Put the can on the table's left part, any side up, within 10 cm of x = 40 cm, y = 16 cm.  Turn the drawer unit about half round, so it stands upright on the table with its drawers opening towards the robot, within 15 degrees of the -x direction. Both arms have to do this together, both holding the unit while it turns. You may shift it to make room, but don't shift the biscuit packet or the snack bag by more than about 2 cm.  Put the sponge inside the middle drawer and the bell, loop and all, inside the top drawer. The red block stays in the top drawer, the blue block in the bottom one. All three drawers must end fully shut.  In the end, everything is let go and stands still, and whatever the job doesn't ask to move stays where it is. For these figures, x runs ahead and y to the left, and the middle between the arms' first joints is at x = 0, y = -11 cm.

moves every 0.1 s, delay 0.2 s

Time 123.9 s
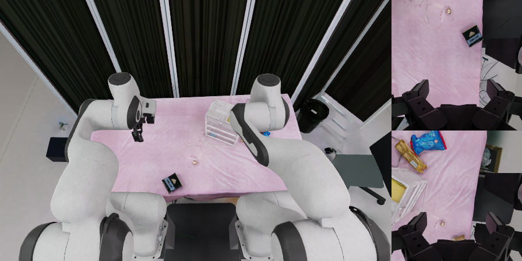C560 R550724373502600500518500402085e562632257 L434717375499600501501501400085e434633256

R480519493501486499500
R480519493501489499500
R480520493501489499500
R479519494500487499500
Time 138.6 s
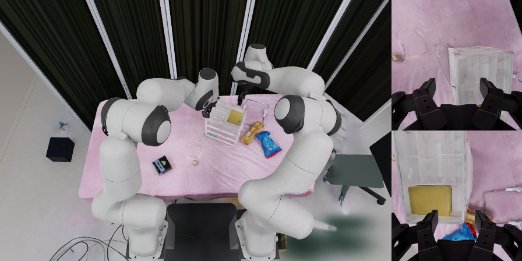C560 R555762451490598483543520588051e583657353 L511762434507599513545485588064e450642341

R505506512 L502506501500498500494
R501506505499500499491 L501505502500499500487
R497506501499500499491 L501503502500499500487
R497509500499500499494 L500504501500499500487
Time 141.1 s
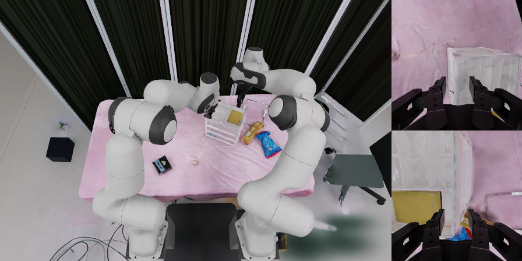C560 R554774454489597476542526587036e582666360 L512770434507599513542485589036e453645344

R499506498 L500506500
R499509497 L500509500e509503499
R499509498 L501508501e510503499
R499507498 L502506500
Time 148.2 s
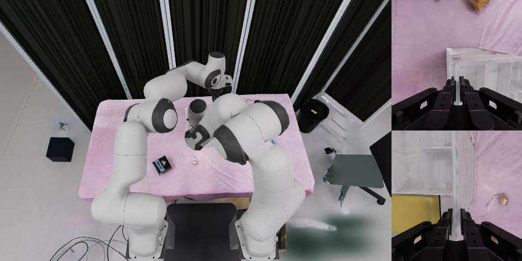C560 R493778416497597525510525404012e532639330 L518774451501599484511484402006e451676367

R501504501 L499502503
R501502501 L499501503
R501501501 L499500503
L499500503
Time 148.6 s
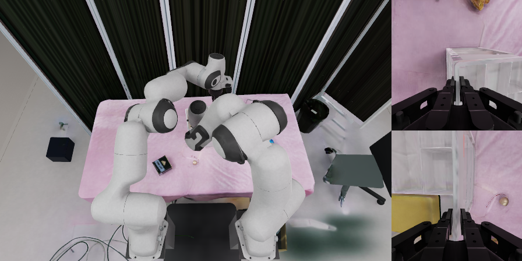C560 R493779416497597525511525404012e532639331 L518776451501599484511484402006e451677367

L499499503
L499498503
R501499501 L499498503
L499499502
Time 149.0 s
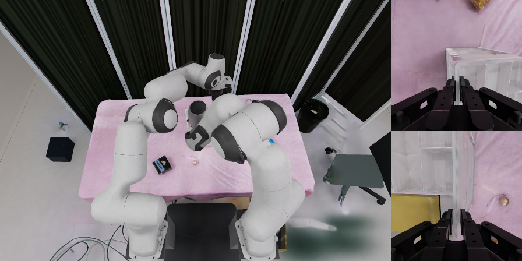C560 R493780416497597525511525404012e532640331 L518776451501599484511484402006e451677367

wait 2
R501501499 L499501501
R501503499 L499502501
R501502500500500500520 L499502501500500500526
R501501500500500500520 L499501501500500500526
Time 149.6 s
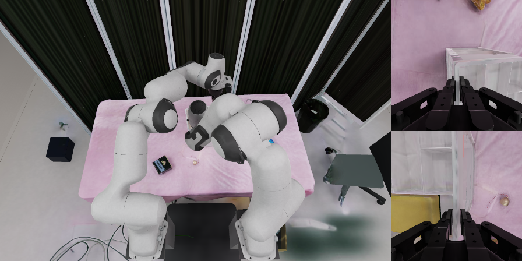C560 R493780416497597525511526404012e532640331 L518776451501599484512484402006e451677367

R501500500500500500520 L500499501501501500525
R498500500500499500512 L503500499500500499517
R497501499 L504502497500500499508
R498501500 L502501499
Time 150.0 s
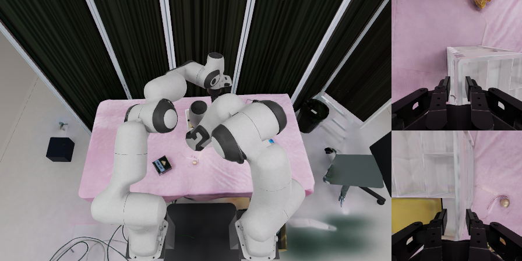C560 R494780416497597526510526404032e532640331 L518776452501599484511484402032e451677367

hold
hold
hold
hold
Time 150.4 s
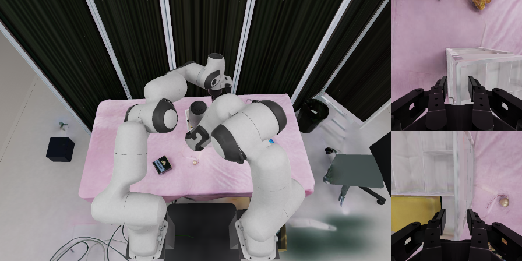C560 R493780416497597525510526404032e532639330 L518776451502599484511484402032e451677367

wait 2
R500485496 L500491501
R501471492500501501500 L500481503
R504473488501507505500 L497474501500497501500
R508488487502512509500 L495476498500494502500
R508502489499513511500 L493488493501490502500
R505499491496513512500 L492495491501488502500
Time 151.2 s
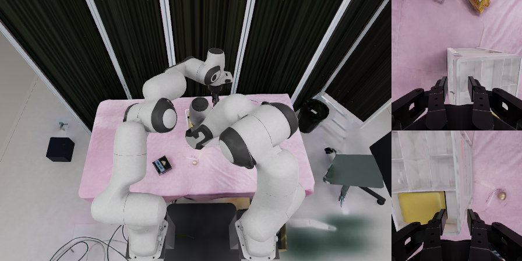C560 R494771413494596527502527404032e537635325 L518768452502599484514484402032e451674366

R504494493493512512500 L492500490501488502500
R504496491493512512500 L492500491501488502500
R505501489494512512500 L493501491502488502500
R505502490495513511500 L492502490502488502500
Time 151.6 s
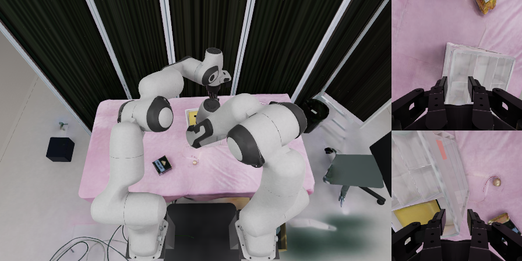C560 R497771410483596522479519404032e542633325 L515766449501599485531486406032e448667364

R506502491494513511500 L491502490501488502500
R507503491494513511500 L491502490501488502500
R508505492494513511500 L492502490502488501500
R508507492494513510500 L492502490502488501500
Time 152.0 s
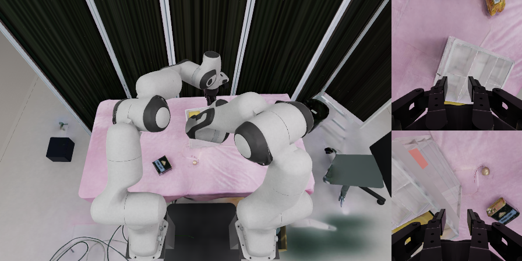C560 R499772407472594518458504409032e547633327 L511766445501599487548488413032e446662361

R507509492494513510500 L492501490501488502500
R507509494495513511500 L492501491501488502500
R508511494496513511500 L493501491502488501500
R509513494495514511500 L492502490502487501500
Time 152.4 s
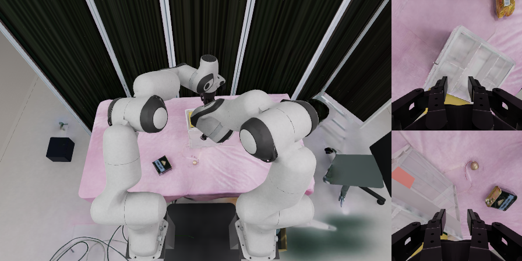C560 R503776403459590516439486422032e551634329 L508767441501599489565491425032e444656357

R509514494496514511500 L491502490501487501500e503487488
R508514495497513511500 L492502490501488502500e504488489
R509515496497514511500 L493501490502488502500
R508516496497514511500 L493501490502488501500
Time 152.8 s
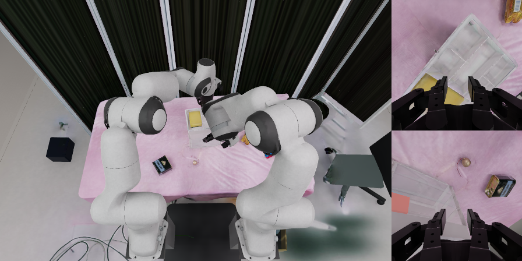C560 R506780401450585518429472435032e555636334 L505768437501600491577493436032e444652354

R509517498498513511500 L491502491502488501500
R509518498498513511500 L491502491501488501500
R509519498498513512500 L493501491501488501500
R508519498499513512500 L493501491502488501500
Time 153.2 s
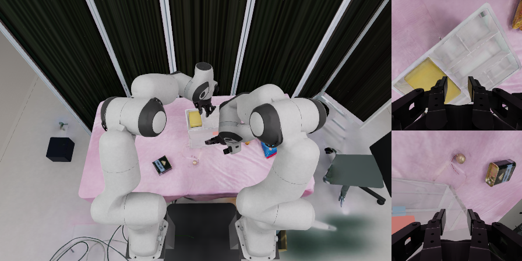C560 R509787400441576526423456453032e561639340 L502769433501600493587496451032e444648350

R507519497499513512500 L492501490502488501495
R508519497499512512500 L492502489502487501495
R507519497498511513500 L492501491501487501500
R508520497498511514500 L492501491501488501500
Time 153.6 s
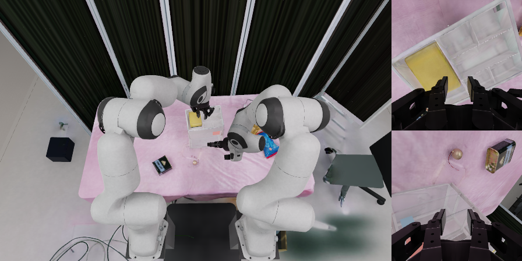C560 R512795399433564537426439471032e569647348 L499769429501600495596498471026e444644346

R507520497498511515500 L493501491502488501500
R507520498498510514500 L493501490502488501500
R506521500497509514500 L493501490502488500500
R505522501497508515500 L492501491502488500500
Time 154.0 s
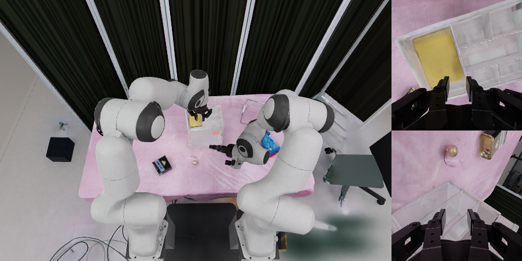C560 R515803399427550547438423486032e579658355 L495770425500600497599500489026e444642342

R502524506498507515500 L492501492502489500500
R500525509498506513500 L495501492501491501500
R498520510498504509500 L497500495501494500500
R496512510499501504500 L498500498500496500500
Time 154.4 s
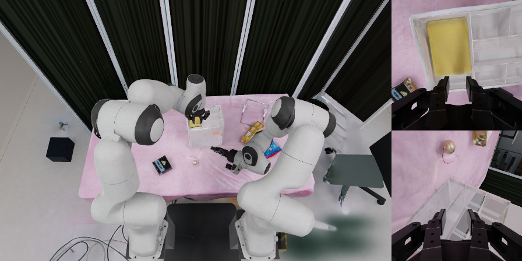C560 R516813401424536554455411495032e587672361 L493770421500600499600500505026e444639339

R496507509 L498500499
R496507508500500500500 L499500499500498501500
R496508505 L499500499
R497507504
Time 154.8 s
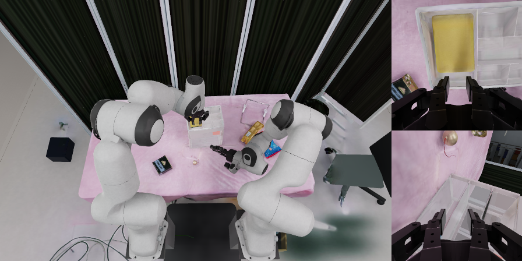C560 R515816405423533555458409496032e589679364 L492770421500600499600500509026e444639338

R498505504 L498499499501499500500
R497505505500500500500 L498499499
R497506504 L499500499501498500500
R498506503 L499500500
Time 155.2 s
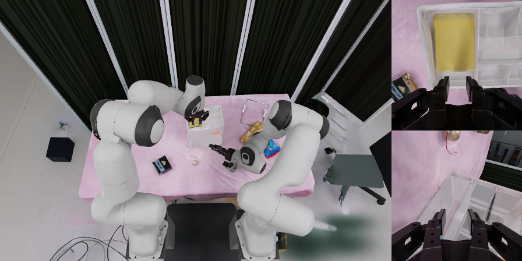C560 R513817408423532555458409496032e588682365 L492770420500600499599500510026e445638338

R499504500
R499502499
R500502498
R500502498
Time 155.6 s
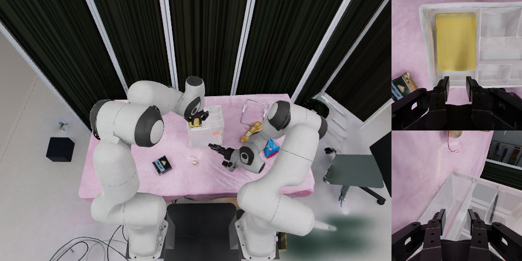C560 R513819409423532555459409496032e587684366 L491770420500600500599500511026e444638337

R500502498
R500502498
hold
hold
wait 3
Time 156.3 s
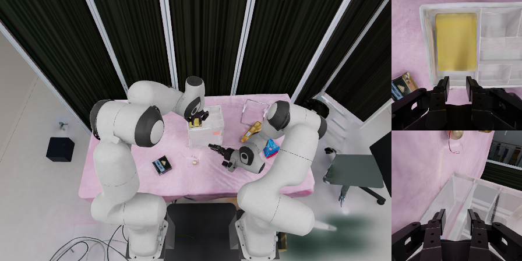C560 R513819409423533555458409496032e587684366 L491770420500600500599500512026e445638338

L497507500
L495514500500499500500
L496519500
L500517501
L502514501
L501513501
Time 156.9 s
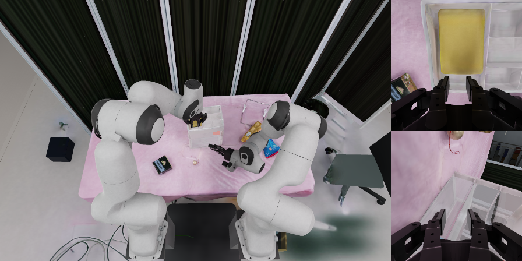C560 R513819409423533555458409496032e587684366 L490777420500600500599500513026e445640340

L500513503
L500510505
L500502506
L500497506
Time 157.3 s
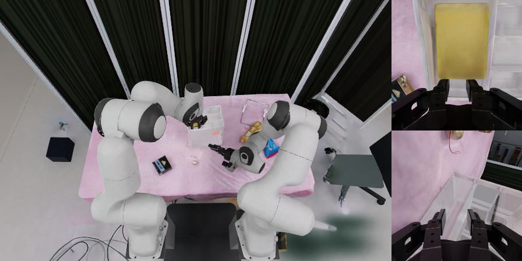C560 R513819409423533555458409496032e587684366 L490781420500600500599500513026e445642343

L500492504
L500489502
L500484501
L500481502
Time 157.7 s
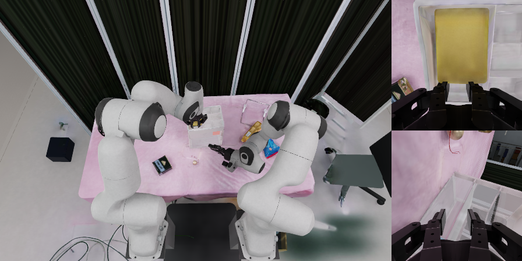C560 R513819409423533555458409496032e587684366 L490779422500600500599500513026e445642343

L499480504
L500481505
L500482507
L500483508
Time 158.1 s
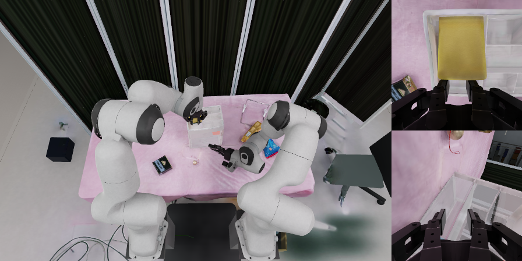C560 R513819409423533555458409496032e587684366 L490772423500600500599500513026e444640339

L500491506499500500534
L500498502499500500534
L501502499499500499532
L501501500500500499523
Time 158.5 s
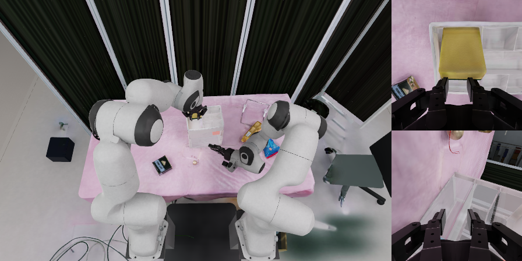C560 R513819409423533555458409496032e587684366 L489767425499600500599501513033e444638338

L501500500500500499514
L501500500499500500506
hold
hold
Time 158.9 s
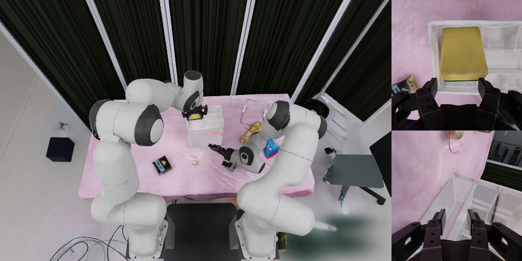C560 R513819409423533555458409496032e587684366 L489767425500600500599500513060e444639338

hold
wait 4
L500501501501504496500
L501502502501507493500
L500504503502509490500
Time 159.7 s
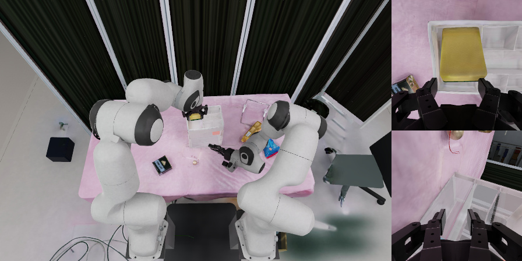C560 R513819409423533555458409496032e587684366 L490767426501600500599499510061e443639338

L501504502502510489500
L504502502502508491500
L504502501501505495500
L509501502
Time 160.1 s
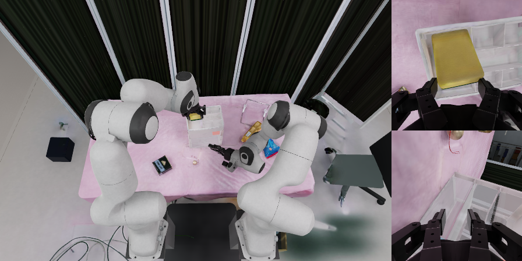C560 R513819409423533555458409496032e587684366 L490768427514599501599486498061e440639339

L510501502
L506504504500497503500
L502507505499495506500
L501509505499494507500
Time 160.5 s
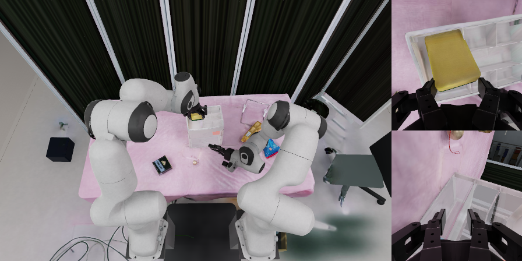C560 R513819409423533555458409496032e587684366 L493769428517599502599483496061e439640341

L499508506499494507500
L498507506499494506500
L499504504499496504500
L498503505500497504500
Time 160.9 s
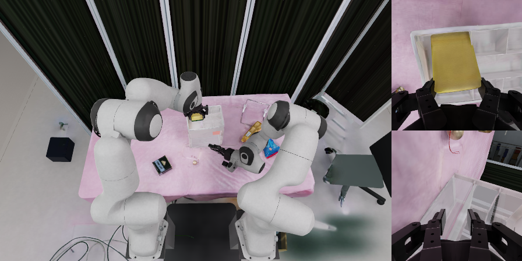C560 R513819409423533555458409496032e587684366 L493772429508600500600492505061e443642343

L497504505500496505500
L498506505500495506500
L498504504500497504500
L498502503
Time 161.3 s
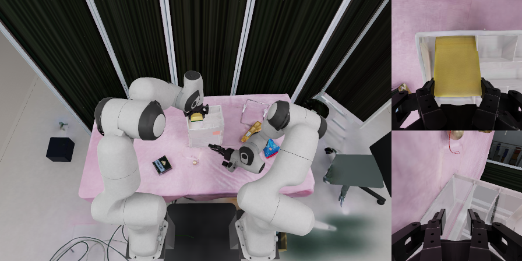C560 R513819409423533555458409496032e587684366 L492774431502600499599498512061e445644345

L498500502
L499500501500500501460
L499500501500500501460
L499500501501500501460
